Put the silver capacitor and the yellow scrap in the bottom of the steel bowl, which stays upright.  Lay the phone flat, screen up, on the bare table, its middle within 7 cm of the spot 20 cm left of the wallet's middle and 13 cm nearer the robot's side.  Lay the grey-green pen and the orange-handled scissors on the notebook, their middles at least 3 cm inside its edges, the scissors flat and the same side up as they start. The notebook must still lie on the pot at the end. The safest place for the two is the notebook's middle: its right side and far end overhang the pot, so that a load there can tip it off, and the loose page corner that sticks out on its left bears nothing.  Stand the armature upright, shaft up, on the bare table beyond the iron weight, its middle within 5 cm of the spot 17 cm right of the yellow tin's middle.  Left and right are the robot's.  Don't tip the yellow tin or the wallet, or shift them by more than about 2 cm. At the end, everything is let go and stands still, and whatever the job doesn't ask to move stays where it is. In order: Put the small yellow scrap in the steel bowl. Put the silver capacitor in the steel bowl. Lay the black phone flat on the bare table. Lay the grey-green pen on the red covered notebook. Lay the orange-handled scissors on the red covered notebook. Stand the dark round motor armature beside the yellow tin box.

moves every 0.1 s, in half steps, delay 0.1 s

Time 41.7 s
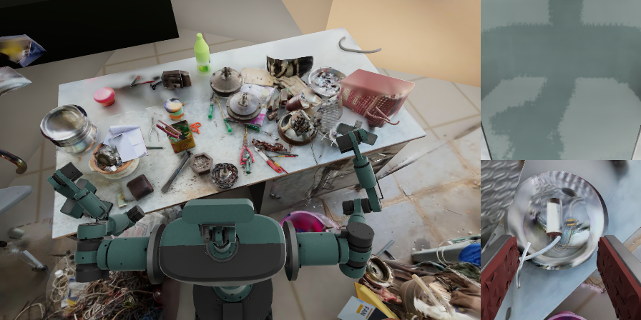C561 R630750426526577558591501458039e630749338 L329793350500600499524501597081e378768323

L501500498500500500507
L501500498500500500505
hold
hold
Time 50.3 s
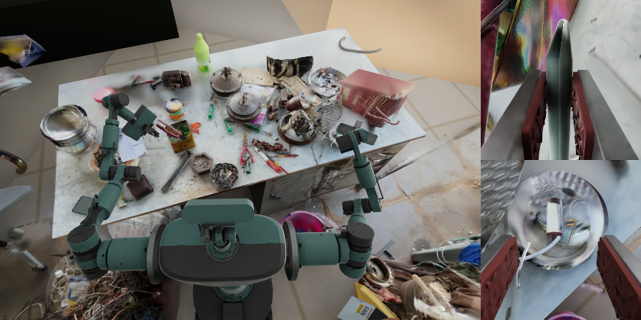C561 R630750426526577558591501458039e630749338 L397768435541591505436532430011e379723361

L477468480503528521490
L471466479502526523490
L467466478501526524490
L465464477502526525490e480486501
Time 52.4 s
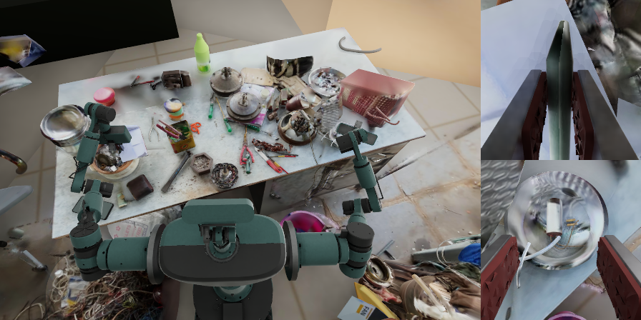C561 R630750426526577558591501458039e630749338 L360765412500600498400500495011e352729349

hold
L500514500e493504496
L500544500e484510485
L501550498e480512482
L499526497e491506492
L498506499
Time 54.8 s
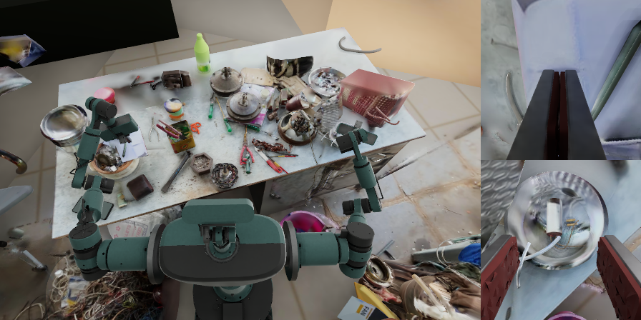C561 R630750426526577558591501458039e630749338 L374754417509599509408512462000e356725353

L552458522510468488500
L550460523509468489500
L550460523509466489500
L552458522510466488500
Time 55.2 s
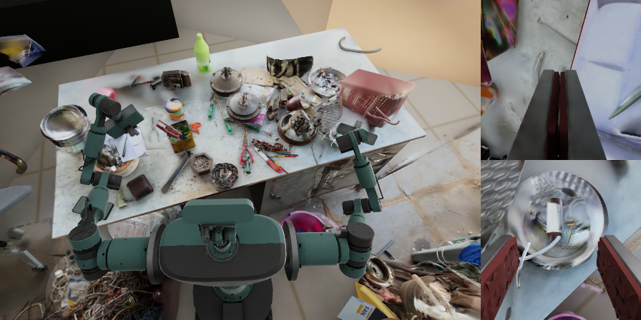C561 R630750426526577558591501458039e630749338 L385745422514597519423522441000e363725356

L552460522509468489500
L552460522509468489500
L553458521509466489500
L552458520511468490500
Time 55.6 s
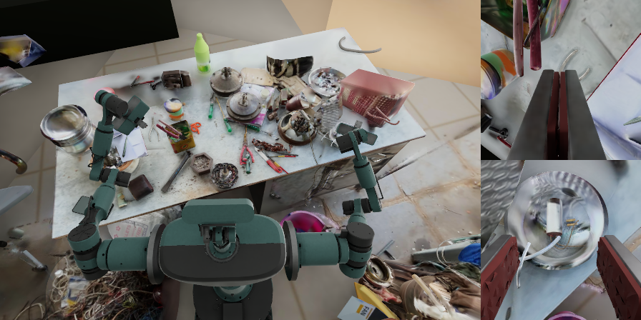C561 R630750426526577558591501458039e630749338 L396737427516594530443533425000e372724360

L551460521511468490500
L551460521509466489500
L551460521509468489500
L543466518508474491500
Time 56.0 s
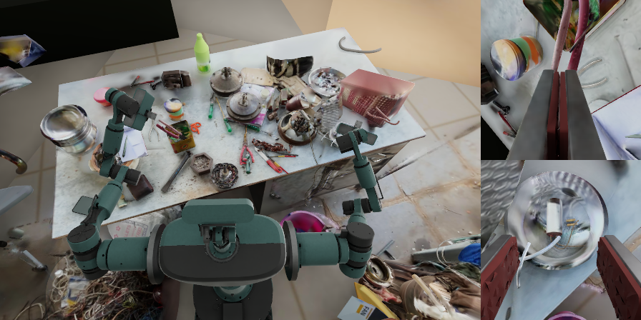C561 R630750426526577558591501458039e630749338 L407728432514591540467542416000e381722363

L536472514507478493500
L519484508503488495500
L506496502
hold
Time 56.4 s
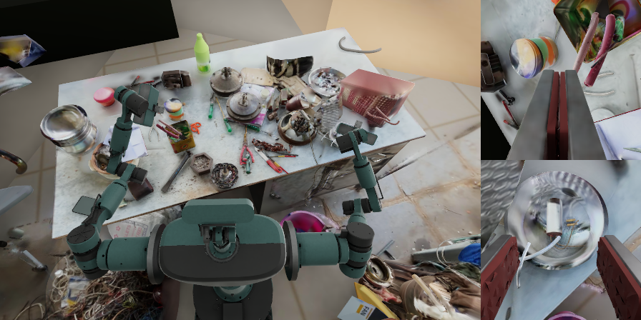C561 R630750426526577558591501458039e630749338 L413723434512588545480547414000e387720364

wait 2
L504502505500498500500e502498501
L512512518498492499500e509500501
L527528532499486494500e516502501
L541542546500480493500e522504500
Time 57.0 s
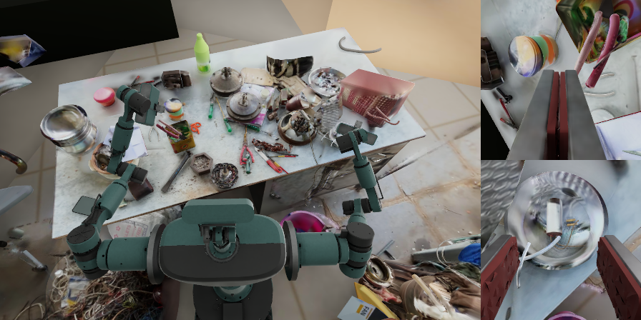C561 R630750426526577558591501458039e630749338 L415725437511588545485547413000e388720364

L548554558500474493500e528500501
L553568561498470492500e533500500
L558580564501468491500e538500501
L558586564504468493500e542502499
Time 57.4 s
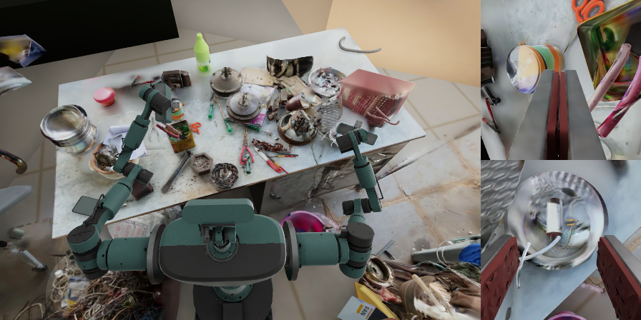C561 R630750426526577558591501458039e630749338 L425738450507588547507547412000e394720364

L553594561506470494500e544502498
L550592554508472495500e543500497
L545592548509472497500e545498496
L540584541512478496500e542500494
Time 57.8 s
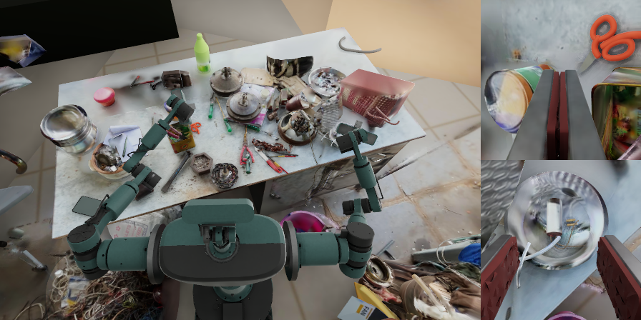C561 R630750426526577558591501458039e630749338 L436758463499585552530550419000e403720364

L536578533514482497500e538502494
L529568526511484498500e535498494
L523556520509490497500e532496495
L516544515509492497500e523500494
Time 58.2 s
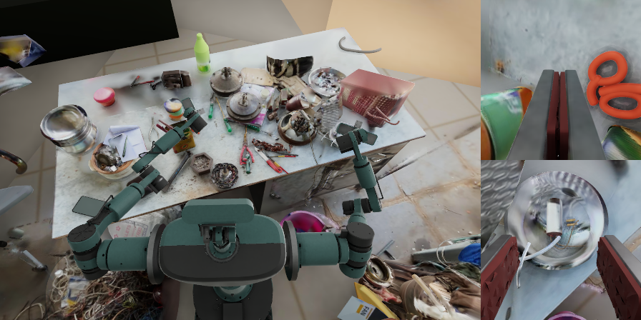C561 R630750426526577558591501458039e630749338 L443774469494580559542556428000e411720363

L509534508506494499500e518500495
L507518504e511500498
L503506502e503502499
hold
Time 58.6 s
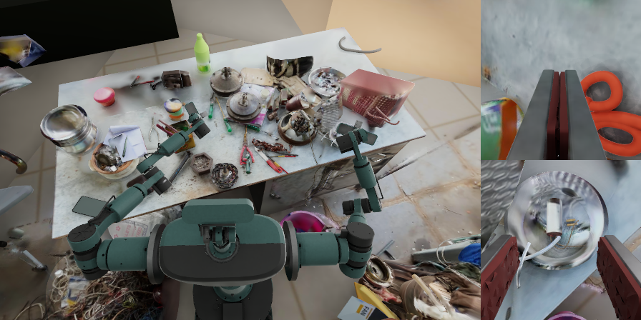C561 R630750426526577558591501458039e630749338 L445781471492578561545558432000e415719362

Le493508500
Le493510500
Le493510500
L498502499e494512498
L498506499e494514498
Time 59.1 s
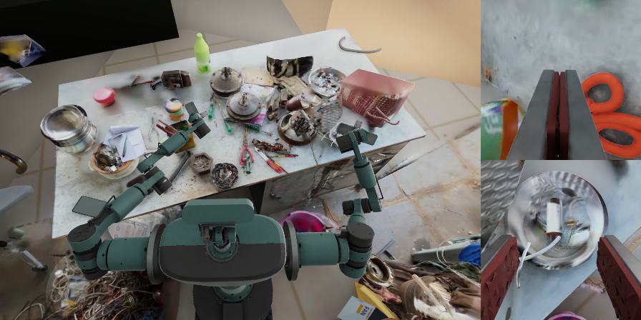C561 R630750426526577558591501458039e630749338 L445780471492578562545558432000e416719362

L500508500
L498508499
L498506499e491514499
L498504499
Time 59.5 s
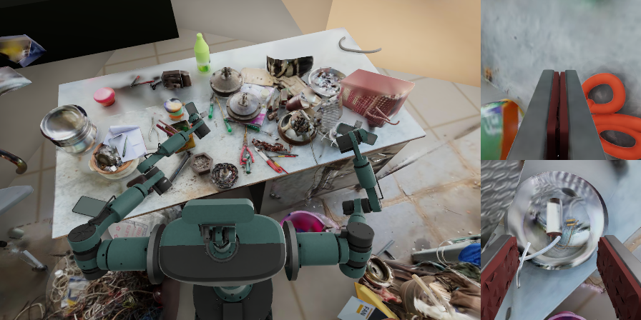C561 R630750426526577558591501458039e630749338 L445781471492578562544558432000e416720362

L501504498
L500506500
L498508499
L498506499e492514497
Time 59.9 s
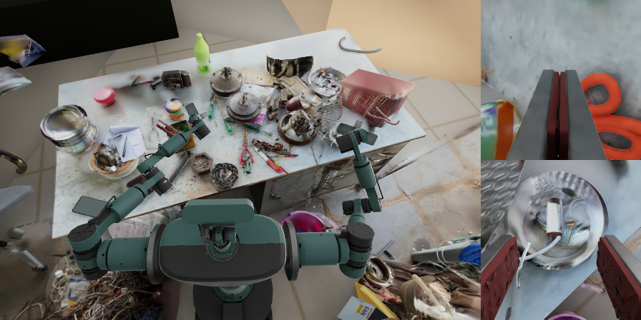C561 R630750426526577558591501458039e630749338 L445782471493578562545558432000e416720362

L498506499
L500504500e494510498
L498506499
L498506499e491512499
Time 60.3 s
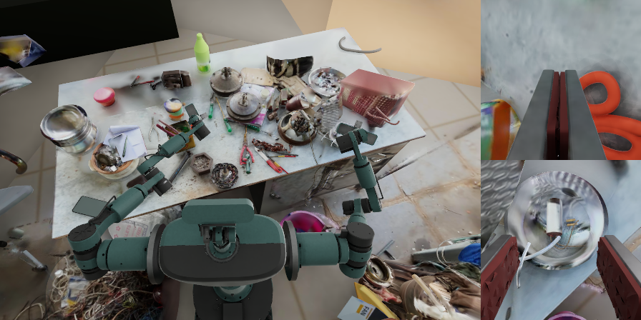C561 R630750426526577558591501458039e630749338 L445783471492578562544558432000e416721361

L498508499
L498508499
L498508499
L498504499
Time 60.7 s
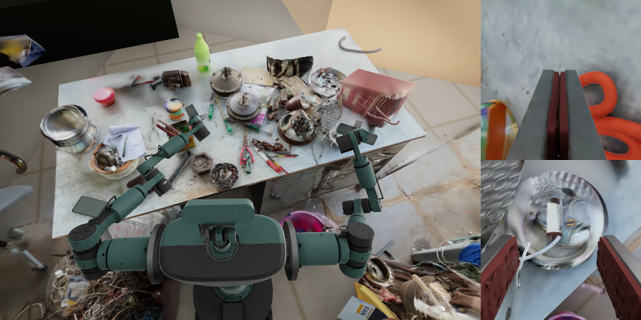C561 R630750426526577558591501458039e630749338 L445785471493578562545558432000e415722361

L498504499
L500506500
L500508500
L498508499e495512497
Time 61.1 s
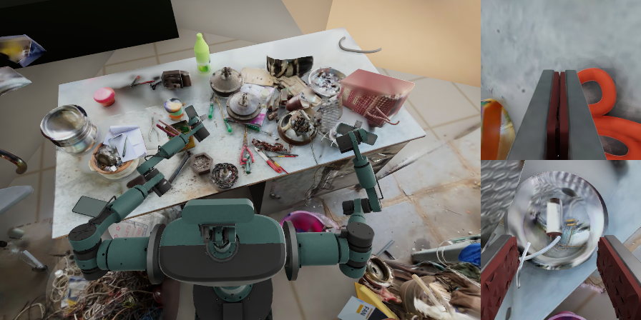C561 R630750426526577558591501458039e630749338 L444786471492578562545558432000e415722361

L498506499e494512498
L500504500
L500504500
L500506500e497510498
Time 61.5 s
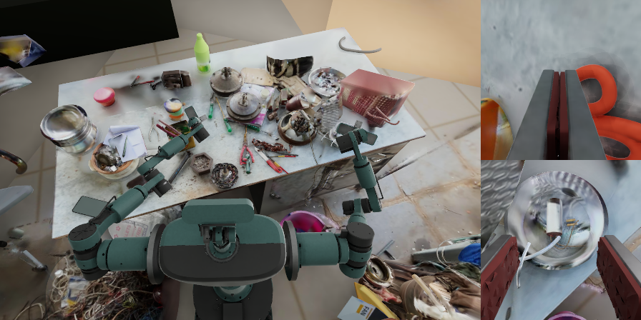C561 R630750426526577558591501458039e630749338 L443787471492578562545558432000e415723361

L500508500e497510498
L500508500e494510498
L500506500e494510498
L500504500e494510498
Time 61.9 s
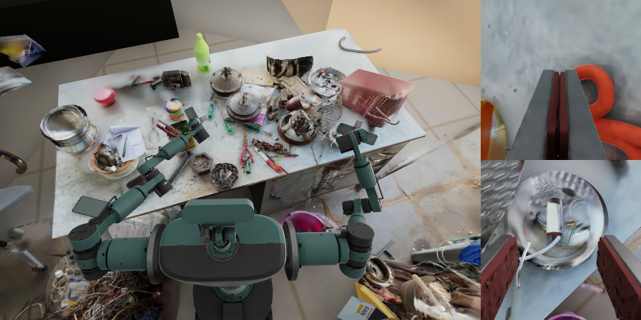C561 R630750426526577558591501458039e630749338 L443789471492578562545558432000e416723361

L500506500e497510498
L500506500e497510498
L503506499e497510498
L501506498e497510498
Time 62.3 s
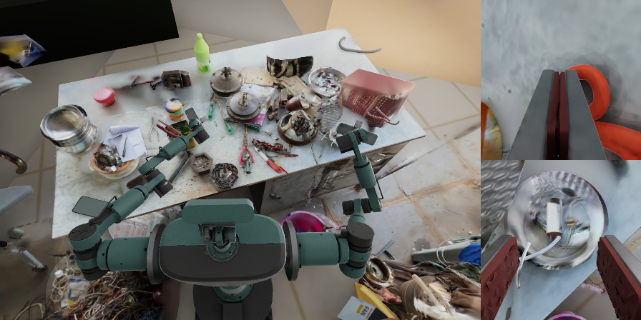C561 R630750426526577558591501458039e630749338 L443790470492578562545558432000e416722361

L500506500e494510498
L500506500
L500506500e497510498
L500506500
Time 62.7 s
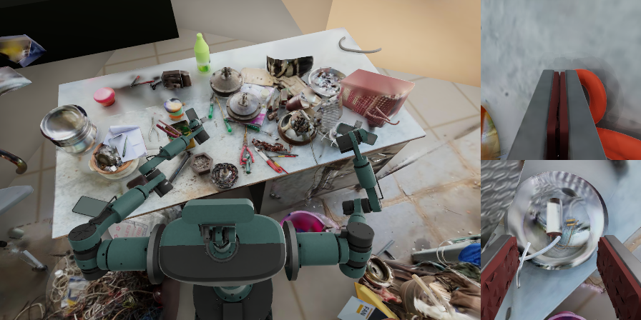C561 R630750426526577558591501458039e630749338 L444791471493578562544558432000e417722361

L500504500e497510498
L500500500
hold
hold
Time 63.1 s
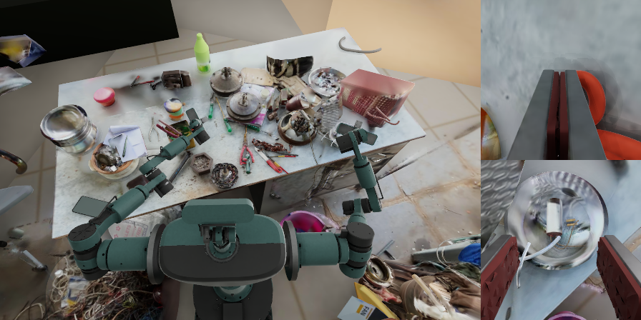C561 R630750426526577558591501458039e630749338 L444791471493578563544559432000e417721361

hold
L500504500
L500508500
L512504493500504500500
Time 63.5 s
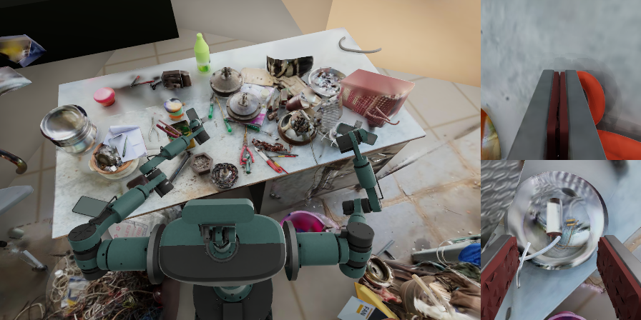C561 R630750426526577558591501458039e630749338 L444791471493577563544559432000e417722361

L522500488500508500500
L524504485500508500500
L522504485500508500500
L524504485498508499500
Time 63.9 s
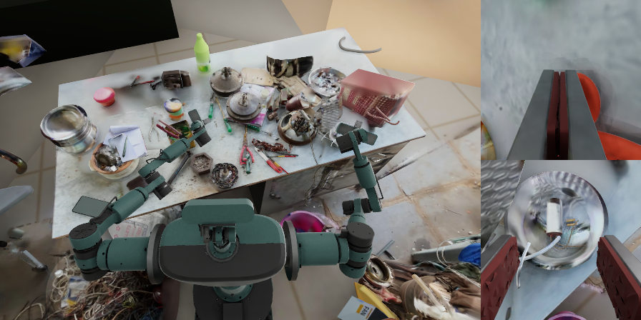C561 R630750426526577558591501458039e630749338 L448791469496577564541559430000e415727360

L523504484498506499500
L522504485500506500500
L524506485500508500500
L524504485498508499500
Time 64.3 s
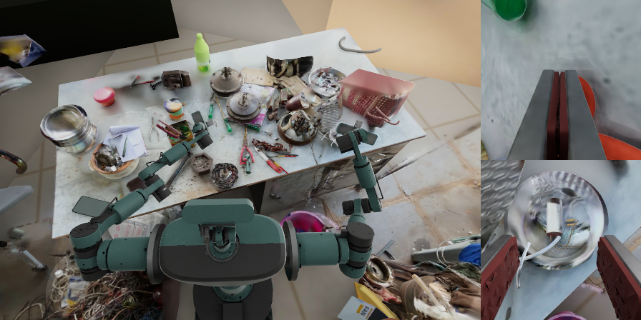C561 R630750426526577558591501458039e630749338 L453791466500577564537559428000e414731359

L524504485498508499500
L524504485500508500500
L522504485500508500500
L522504485500508500500
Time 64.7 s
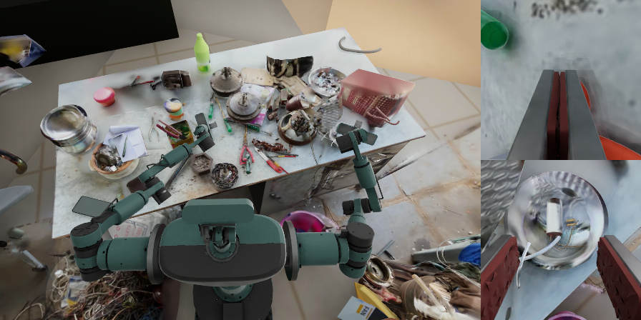C561 R630750426526577558591501458039e630749338 L459791463504577564532559426000e413733357

L524504485497508501500
L525504483497508501500
L525502483500508500500
L525504483500508500500
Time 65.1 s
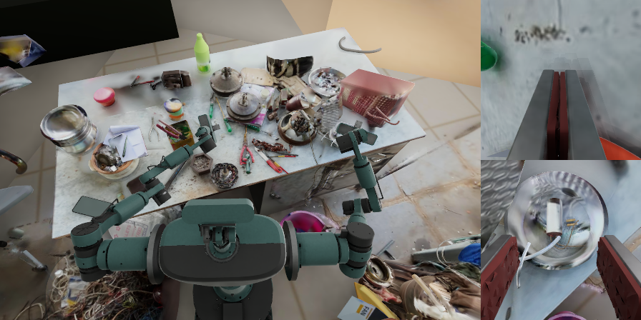C561 R630750426526577558591501458039e630749338 L463791461507577563527559424000e413735357

L522504485498506499500
L513482492
L502462497
L492466497503486492540
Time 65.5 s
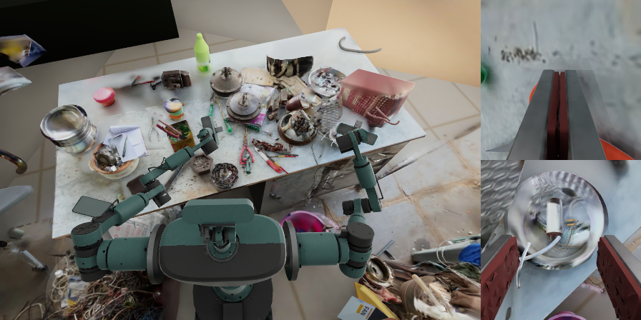C561 R630750426526577558591501458039e630749338 L467790457510578562525558422000e413737356

L486474496504472483540
L486480493503470481540
L484482492505470482540
L484482492505468482539
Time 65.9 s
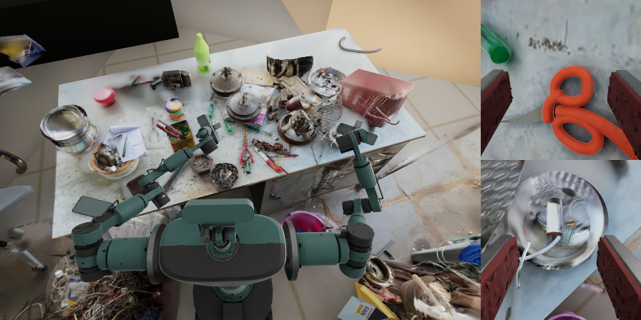C561 R630750426526577558591501458039e630749338 L465783457507575565546556431055e412739355

L484482492503468481523
L492488497502484489505
hold
hold
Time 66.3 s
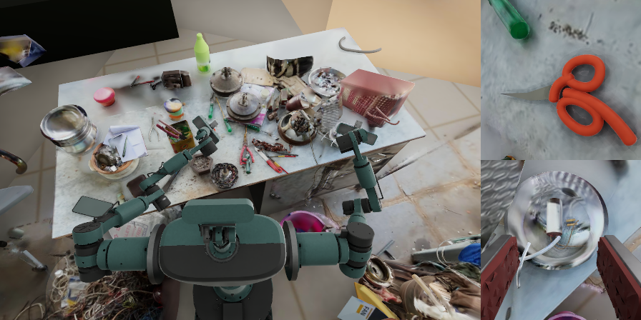C561 R630750426526577558591501458039e630749338 L462780456503573568563551441086e412742353

hold
L500504500500488493500
L501506503502478487500
L501506503501474484500
L499508504500470481500
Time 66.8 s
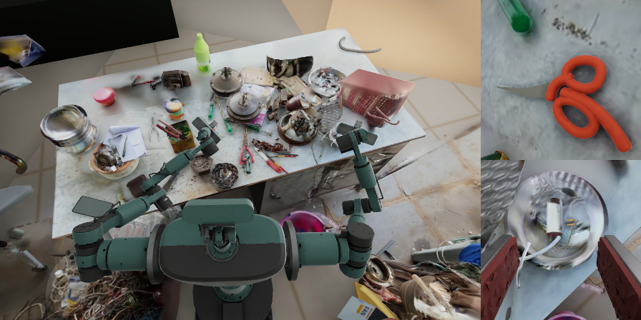C561 R630750426526577558591501458039e630749338 L462781456501573568572547449086e414742352

L501508506500470481500
L501506506502470482500
L499504504502470482500
L499506504502470482500
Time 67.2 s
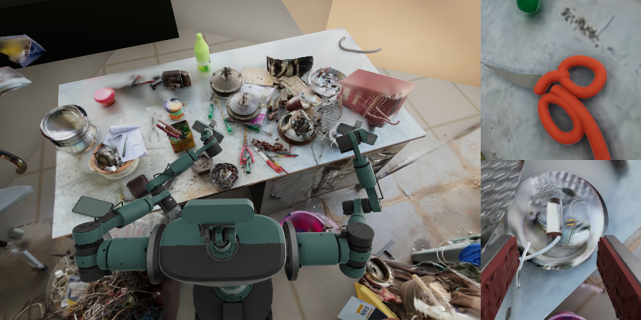C561 R630750426526577558591501458039e630749338 L461784457495573568588536468086e419741351

L501506506503470481500
L502506504503470481500
L499506504500470481500
L499508504500470481500
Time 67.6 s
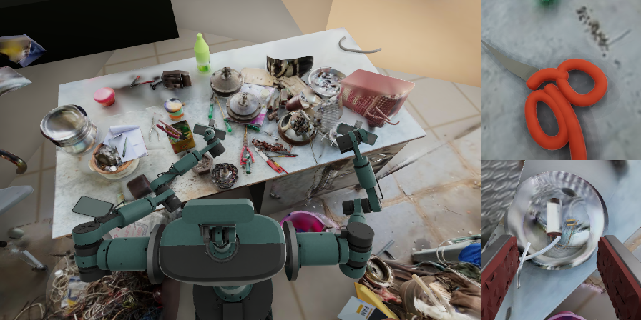C561 R630750426526577558591501458039e630749338 L461786458489573567597522491086e424738351

L501504506502470482500
L499506504502470482500
L499506504503470481500
L499512504502472482500
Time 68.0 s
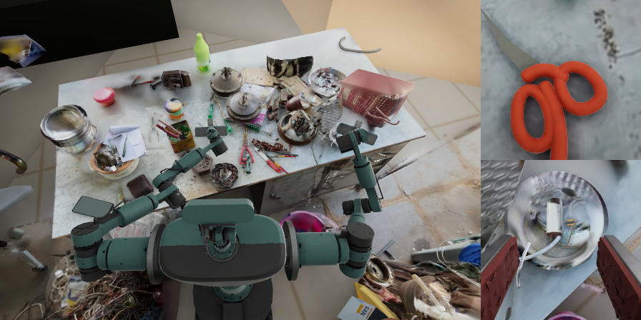C561 R630750426526577558591501458039e630749338 L460788458484575565599508515086e428732352

L499516502500482488500
L496522499501492496500
L496522499
L494524498
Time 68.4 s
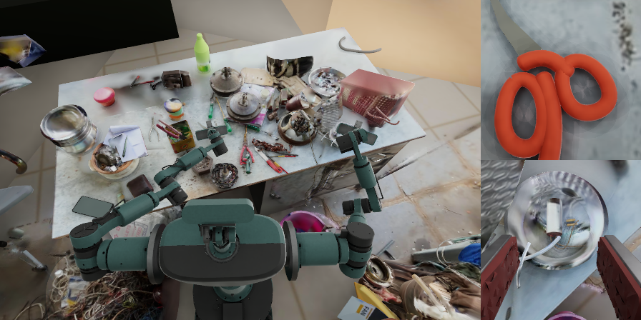C561 R630750426526577558591501458039e630749338 L459792459482576563596500527086e431727353

L497514498500500500460
L498504499500500500460
L500502500500500500460
L500500500500500500460
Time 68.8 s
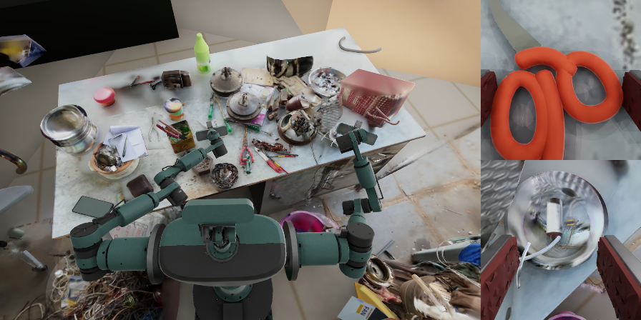C561 R630750426526577558591501458039e630749338 L460793459483575564597500526060e431727353

L500500500500500500460
L500502500500500500460
L501476498
L502454497
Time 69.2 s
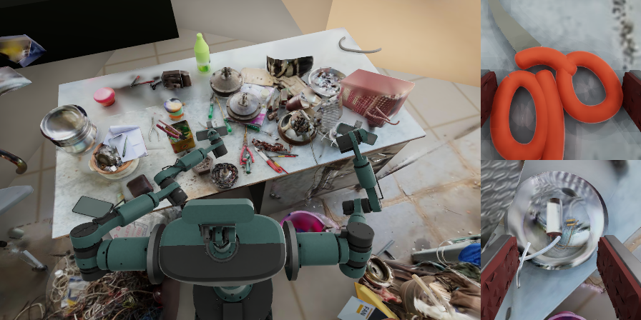C561 R630750426526577558591501458039e630749338 L460792459483575564597500526060e431728353

L500438493
L498424492
L484424480500508500490
L471424471500514500490
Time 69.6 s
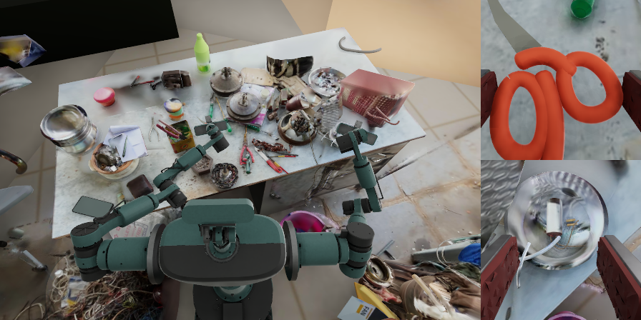C561 R630750426526577558591501458039e630749338 L460777457484574565597500524060e428733351

L449436457498516499490
L437440450497520501490
L435436446498522499490
L433436445501524498490
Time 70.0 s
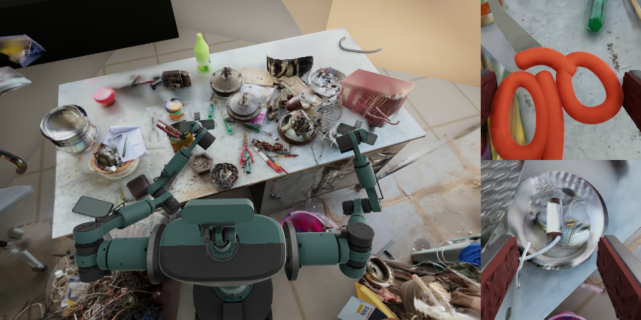C561 R630750426526577558591501458039e630749338 L449761448493575566599500511060e419745348

L434434447501524498490
L434434447498522499490
L436436448498522499490
L436432448501524498490
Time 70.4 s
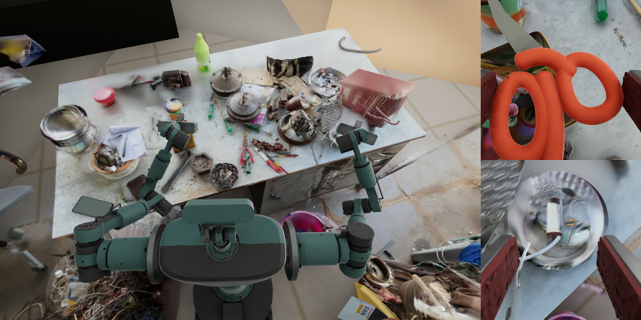C561 R630750426526577558591501458039e630749338 L434748436505576565600500492060e409750348

L448448459500518500490
L464464471500512500490
L483480486500506500490
L497494498
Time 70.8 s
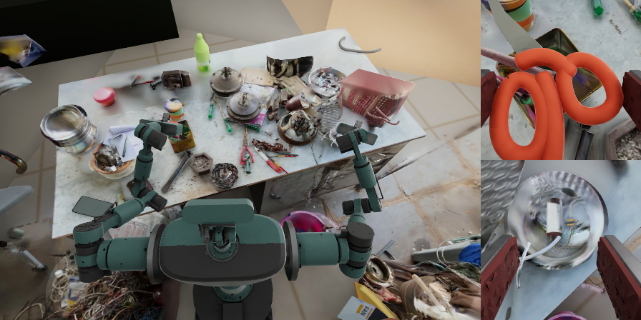C561 R630750426526577558591501458039e630749338 L425738428513575564598499480060e403748350

hold
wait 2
L486512500e490510493
L452544497497502498490e471530479
L408578488494502494490e448552459
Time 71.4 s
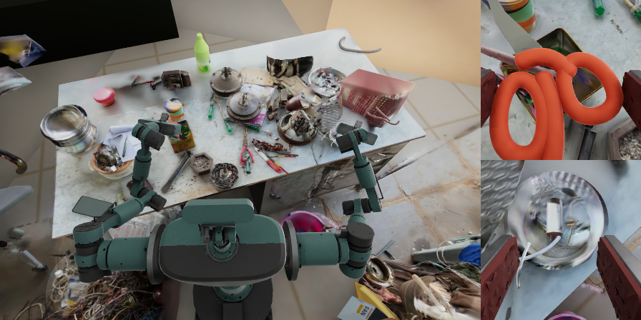C561 R630750426526577558591501458039e630749338 L422740428514575564598499479060e400750348

L375596476494502494490e432566439
L355598462e424566426
L345586451e422560418
L358568447502496504490e429548418
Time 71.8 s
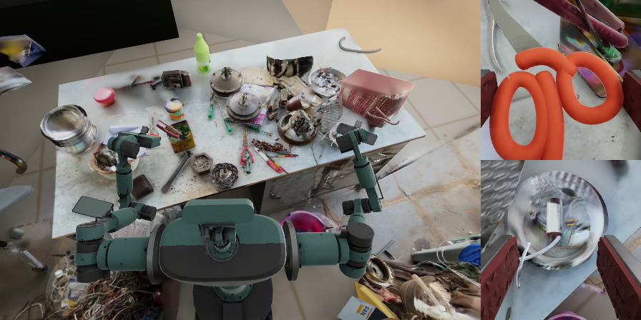C561 R630750426526577558591501458039e630749338 L395758422517577562597496478060e387762336

L385544453506496506490e443536429
L428524467504498505490e466520454
L475510486e488506482
L497502498
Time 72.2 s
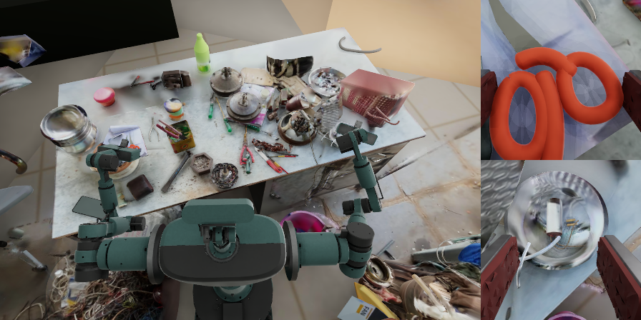C561 R630750426526577558591501458039e630749338 L374767414513576564598500480060e376769324

hold
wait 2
L500508500e502504494
L500522500e505510484
L500526500e504510483
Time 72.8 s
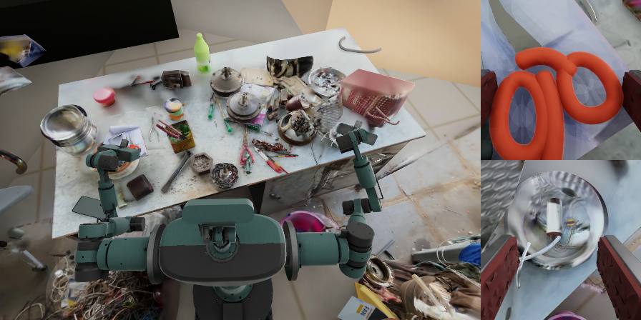C561 R630750426526577558591501458039e630749338 L374767414513575564598500480060e376769323

L500514500e501506491
L501504498
hold
hold
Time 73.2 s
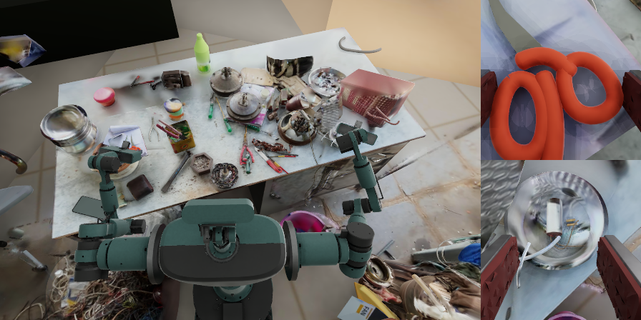C561 R630750426526577558591501458039e630749338 L374770414514576564598500480060e377770321

hold
L500500500500500500514
L499500502500500500509
L500500500500500500506
hold
